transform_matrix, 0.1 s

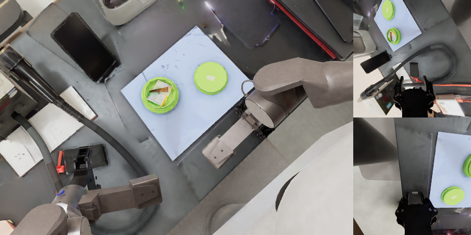R 166 -160 21, 0 0 -100, 100 2 0, 39. L 297 160 113, 30 -29 -91, -79 46 -41, 69. Camera 136 79 1041, 14 -12 -98, -65 -76 0
right matrix: -0.018 1.000 -0.004 0.166 1.000 0.018 -0.002 -0.160 -0.002 -0.004 -1.000 0.021; gripper: 0.039
left matrix: -0.540 -0.786 0.301 0.297 -0.837 0.465 -0.288 0.160 0.086 -0.408 -0.909 0.113; gripper: 0.069

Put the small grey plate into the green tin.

right matrix: -0.020 1.000 0.000 0.168 1.000 0.020 -0.002 -0.160 -0.002 0.000 -1.000 0.017
left matrix: -0.540 -0.786 0.301 0.297 -0.837 0.465 -0.287 0.160 0.086 -0.407 -0.909 0.113; gripper: 0.070
